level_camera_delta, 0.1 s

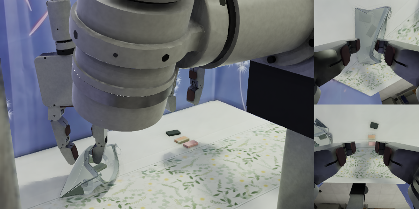R 70 437 1114, -2 100 3, 82 0 58, 75. L -185 526 949, 9 100 -1, 99 -9 -13, 58. Camera 582, 0 37 93, 100 0 0

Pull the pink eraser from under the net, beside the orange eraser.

R500500500500500500499 L508500499500499499503
